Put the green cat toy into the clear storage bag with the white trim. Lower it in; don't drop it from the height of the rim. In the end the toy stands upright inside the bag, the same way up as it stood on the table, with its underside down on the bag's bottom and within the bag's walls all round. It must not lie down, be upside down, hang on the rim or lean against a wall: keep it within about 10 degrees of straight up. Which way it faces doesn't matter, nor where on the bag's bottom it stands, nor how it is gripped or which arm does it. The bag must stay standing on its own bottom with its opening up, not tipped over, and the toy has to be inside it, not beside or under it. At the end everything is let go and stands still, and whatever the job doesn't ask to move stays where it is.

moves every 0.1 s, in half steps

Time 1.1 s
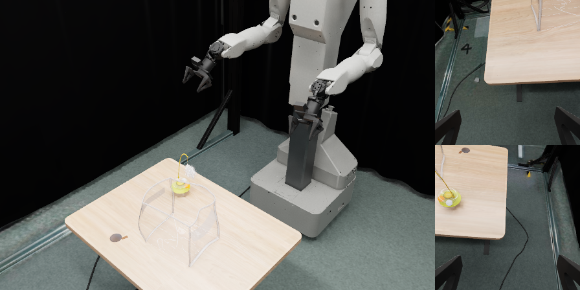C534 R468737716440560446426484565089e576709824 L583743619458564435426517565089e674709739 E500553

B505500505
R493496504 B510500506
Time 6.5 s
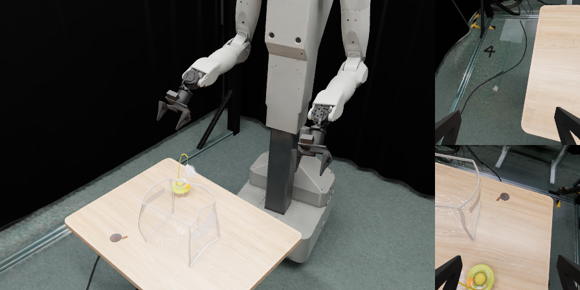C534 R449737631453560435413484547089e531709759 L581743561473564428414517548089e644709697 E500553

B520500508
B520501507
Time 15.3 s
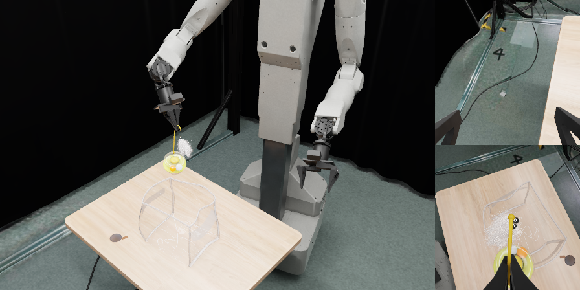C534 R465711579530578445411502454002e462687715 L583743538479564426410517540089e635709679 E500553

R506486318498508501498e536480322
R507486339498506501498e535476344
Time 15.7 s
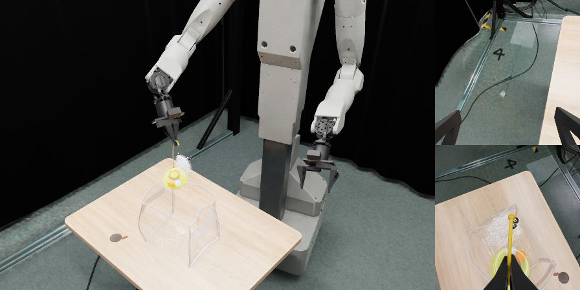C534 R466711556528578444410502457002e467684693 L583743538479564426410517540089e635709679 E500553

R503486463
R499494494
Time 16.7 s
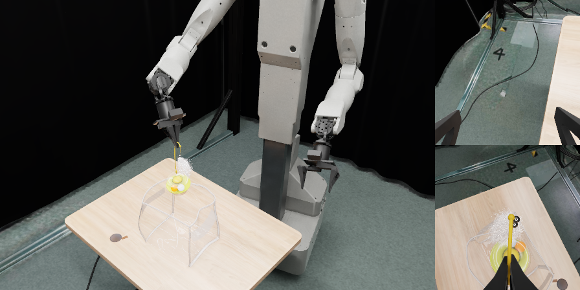C534 R467709553528578444410501457002e468683689 L584743538479564426410517540089e635709679 E500553

hold
hold
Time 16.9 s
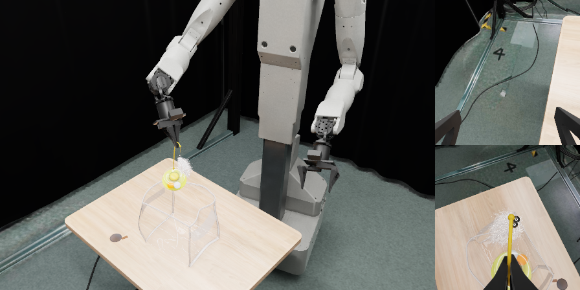C534 R467709553528578444410501457002e468683689 L584743538479564426410517540089e635709679 E500553

hold
hold
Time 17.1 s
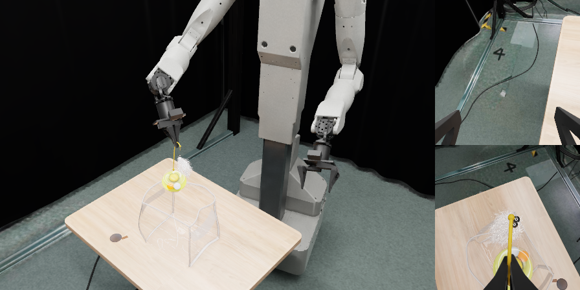C534 R467709553528578444410501457002e468683689 L584743538479564426410517540089e635709679 E500553

hold
hold
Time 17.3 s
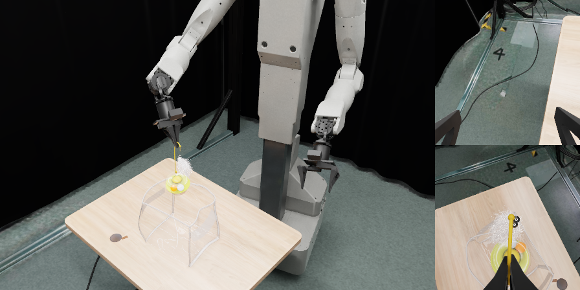C534 R467709553528578444410501457002e468683689 L584743538479564426410517540089e635709679 E500553

hold
hold
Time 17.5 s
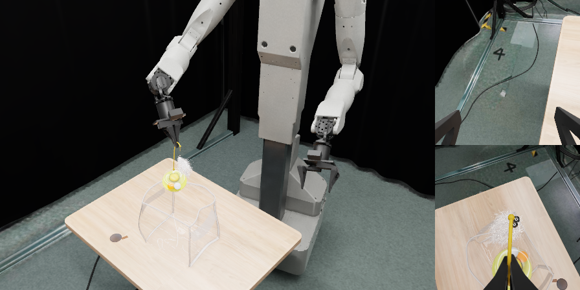C534 R467709553528578444410501457002e468683689 L584743538479564426410517540089e635709679 E500553

hold
hold
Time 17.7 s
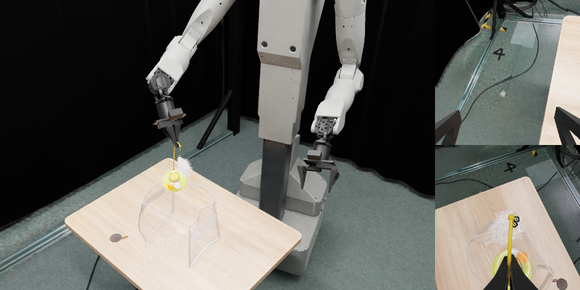C534 R467709553528578444410501457002e468683689 L584743538479564426410517540089e635709679 E500553

R497506499
R495512498
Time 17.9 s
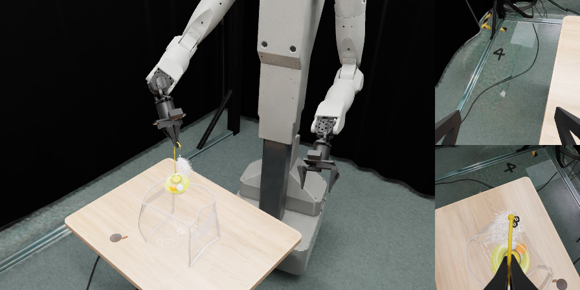C534 R467710553528578443410501457002e468683689 L584743538479564426410517540089e635709679 E500553

R495530498
R494544496
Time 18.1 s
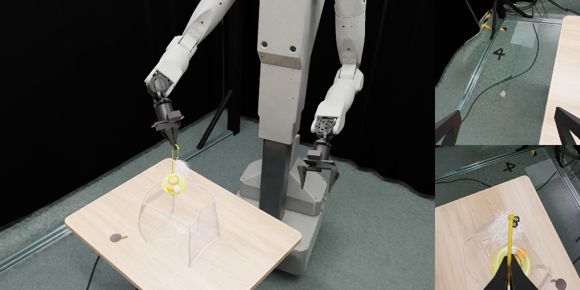C534 R465713553528578443410501457002e468684689 L584743538479564426410517540089e635709679 E500553

R495566498
R499582498
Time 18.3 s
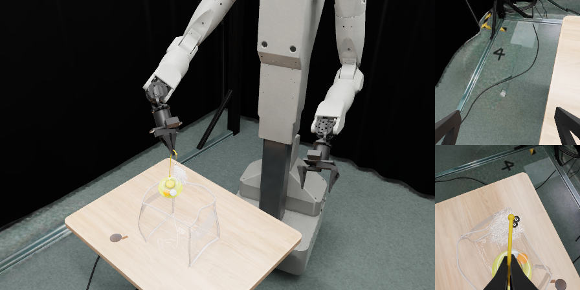C534 R463719552527578443410500457002e470685689 L584743538479564426410517540089e635709679 E500553

R502600499
R502610499
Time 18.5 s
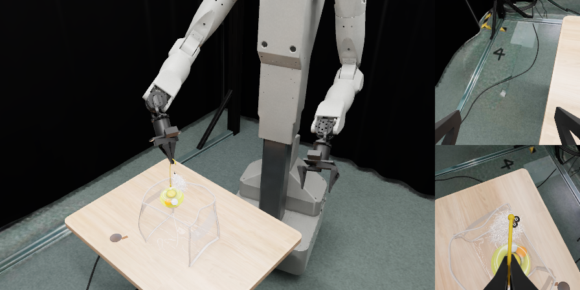C534 R462729552527577443410500457002e472686689 L584743538479564426410517540089e635709679 E500553

R504616500
R511618500
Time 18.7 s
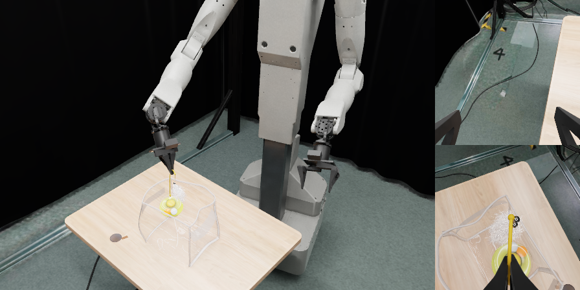C534 R461740552527577443410500457002e475687687 L584743538479564426410517540089e635709679 E500553

R513614499
R513610499
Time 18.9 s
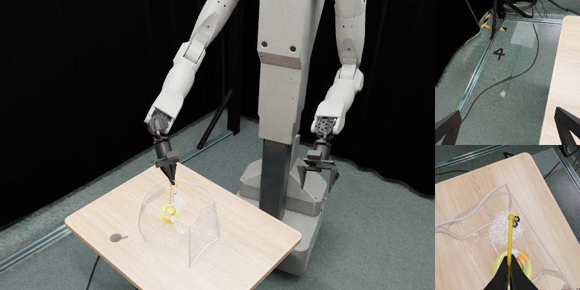C534 R462753553527578443410501457002e478688685 L584743538479564426410517540089e635709679 E500553

R511600500
R508584494
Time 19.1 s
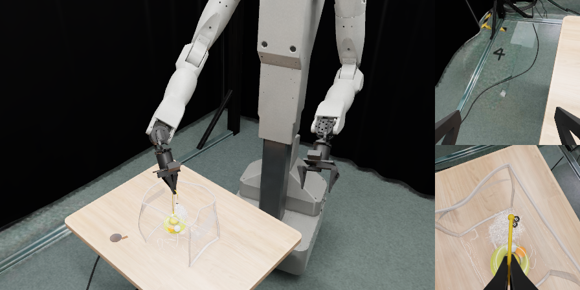C534 R462764554528578444409501458002e482688682 L584743538479564426410517540089e635709679 E500553

R506562495
R508550499
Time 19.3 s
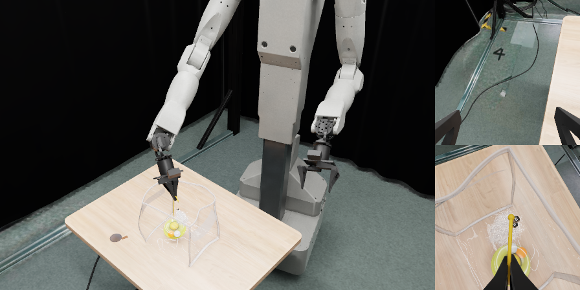C534 R462770554528578444409501458002e484688679 L584743538479564426410517540089e635709679 E500553

R510536507
R508528514
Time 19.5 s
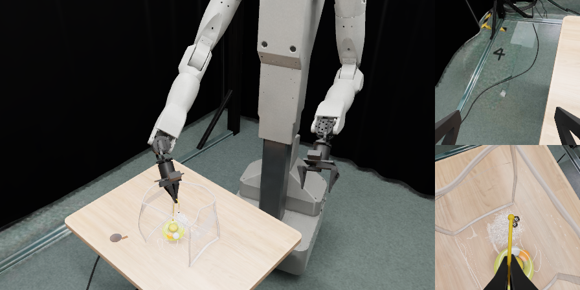C534 R463774555528578443409501458002e485688679 L584743538479564426410517540089e635709679 E500553

R508518518
R507516521
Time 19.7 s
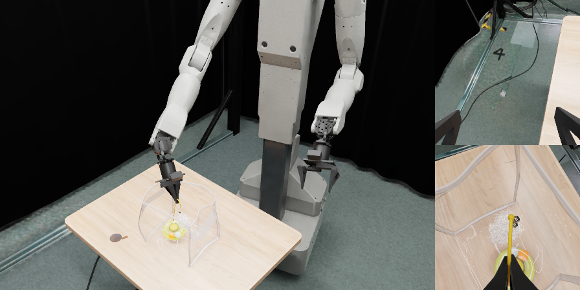C534 R464774556528577443410501457002e485689680 L584743538479564426410517540089e635709679 E500553

R507514521
R501512522
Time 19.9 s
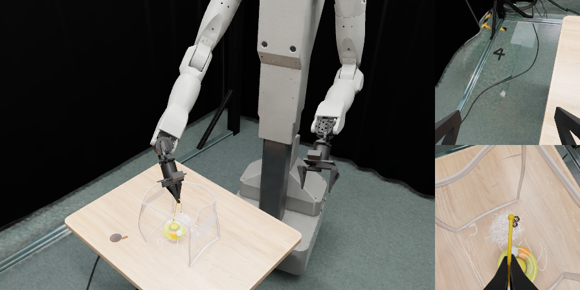C534 R465776558528578443410501457002e485690682 L584743538479564426410517540089e635709679 E500553

R499508513
R501504508
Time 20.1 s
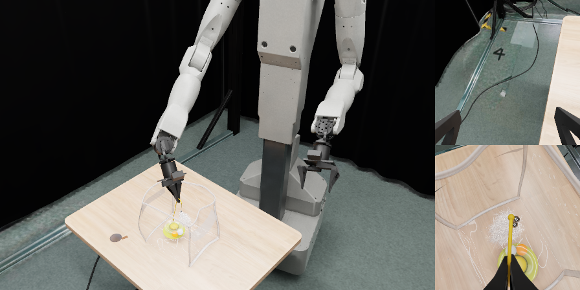C534 R465777559528578444410501456002e485690683 L584743538479564426410517540089e635709679 E500553

hold
hold
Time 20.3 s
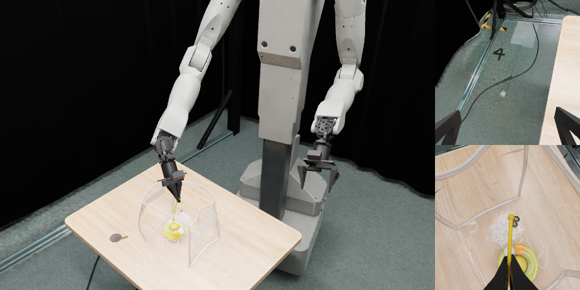C534 R465776559528578443410500456002e485691683 L584743538479564426410517540089e635709679 E500553

hold
hold
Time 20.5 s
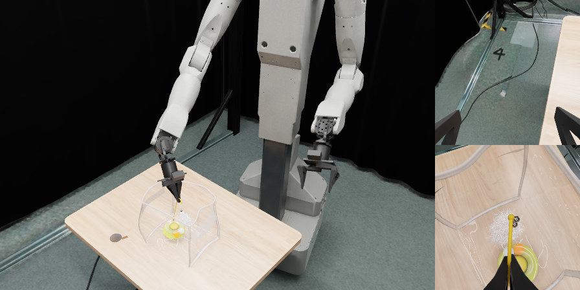C534 R465776559528578443410500456002e485691684 L584743538479564426410517540089e635709679 E500553

hold
R500502500500502500532
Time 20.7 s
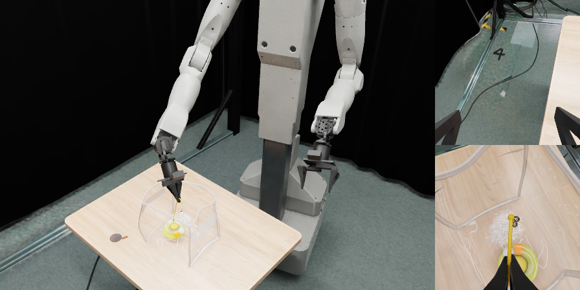C534 R465776559528577443410500457007e485691684 L584743538479564426410517540089e635709679 E500553

R500502500500502500532
R503500501500500500523
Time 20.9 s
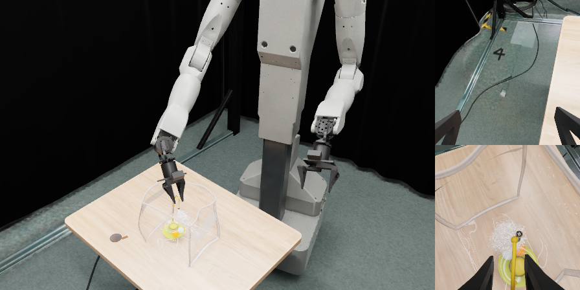C534 R465777560527577443410500457031e485691684 L584743538479564426410517540089e635709679 E500553

R503500501500500500505
hold
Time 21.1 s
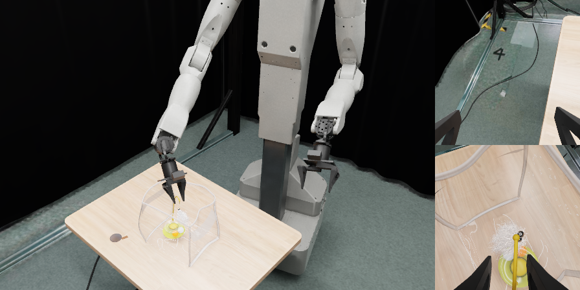C534 R465776560528577443410500457033e485691684 L584743538479564426410517540089e635709679 E500553

hold
hold
R494480511
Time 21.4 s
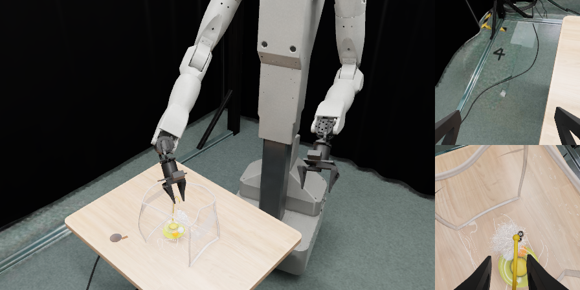C534 R465776560527577443410500457033e485691685 L584743538479564426410517540089e635709679 E500553

R489460520500500500505
R479436531500500500531
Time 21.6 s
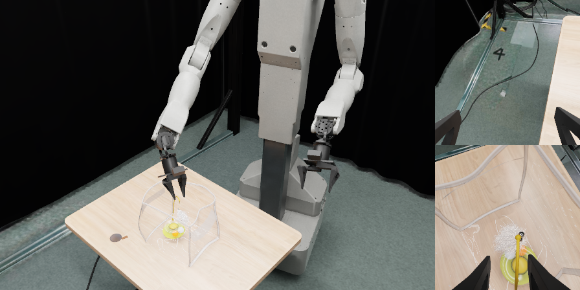C534 R465771561527577443410501457042e483692689 L584743538479564426410517540089e635709679 E500553

R474422540501500502529
R476414539499500503540
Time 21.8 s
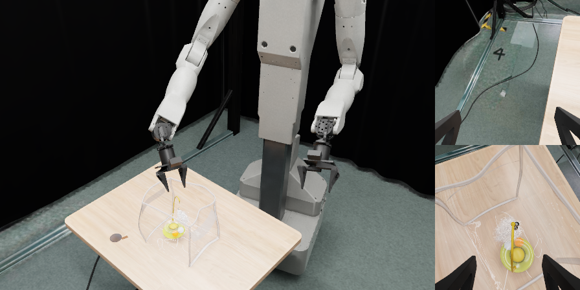C534 R462762565527578443409500458068e479693696 L584743538479564426410517540089e635709679 E500553

R481414535498500501528
R487426525500498500515
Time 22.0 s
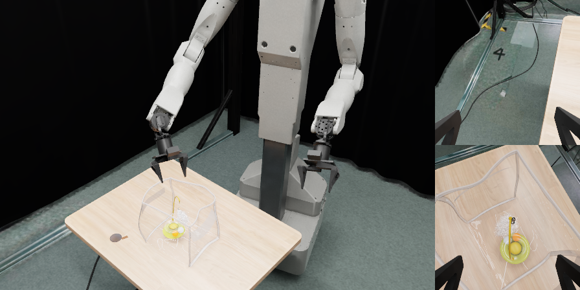C534 R460754568527577442409500458088e475693702 L584743538479564426410517540089e635709679 E500553

R493440518
R495466509
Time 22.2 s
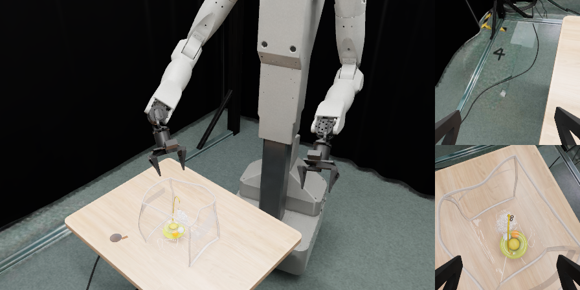C534 R459748569526578443409499458089e473692704 L584743538479564426410517540089e635709679 E500553

R500490504
R503504503
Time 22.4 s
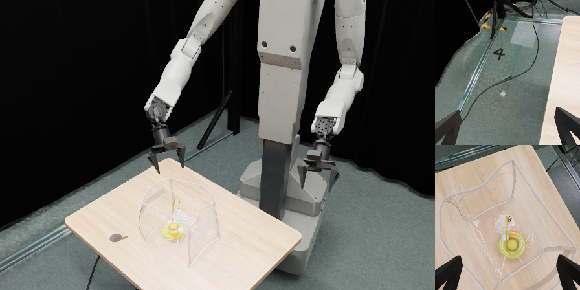C534 R458747569526577442409499458089e472692705 L584743538479564426410517540089e635709679 E500553

R503504503
R504502500
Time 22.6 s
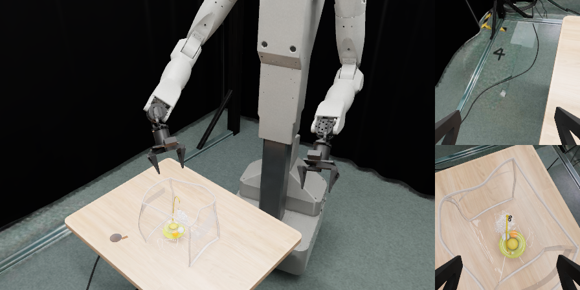C534 R458747570526577442409499458089e472692705 L584743538479564426410517540089e635709679 E500553

R504500500
hold
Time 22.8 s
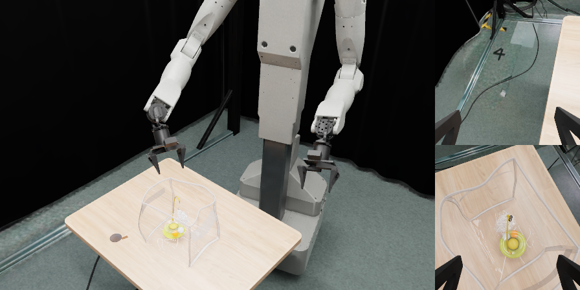C534 R459747570526577442409500458089e472692705 L584743538479564426410517540089e635709679 E500553

hold
hold
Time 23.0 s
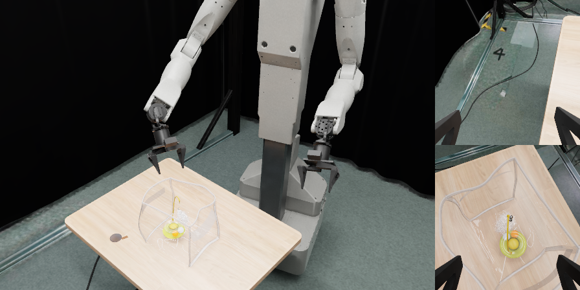C534 R459748570526577443409500458089e472692705 L584743538479564426410517540089e635709679 E500553

hold
hold
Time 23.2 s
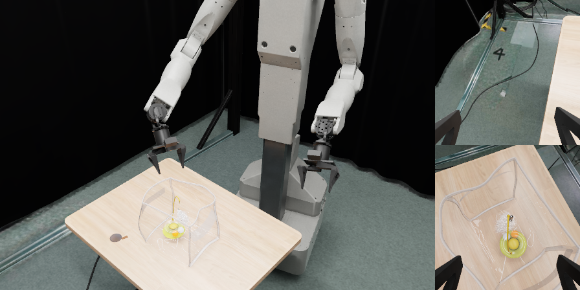C534 R459748570527577443409500458089e472692705 L584743538479564426410517540089e635709679 E500553

hold
hold
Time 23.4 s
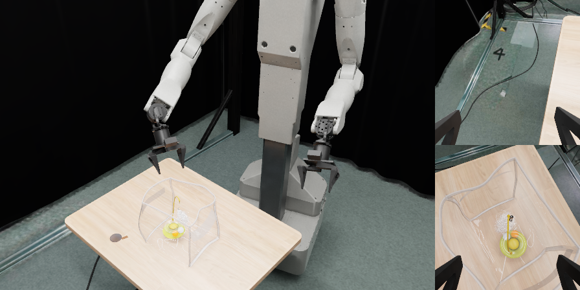C534 R459748570527577443409500458089e472692705 L584743538479564426410517540089e635709679 E500553

hold
hold
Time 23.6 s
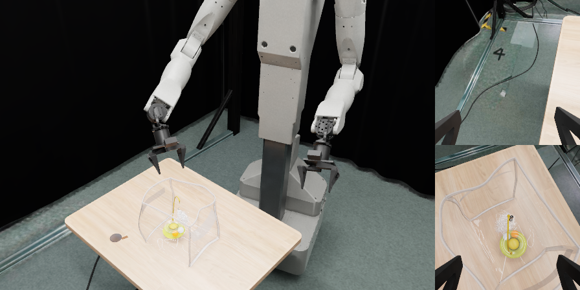C534 R459748570527577443409500458089e472692705 L584743538479564426410517540089e635709679 E500553

done
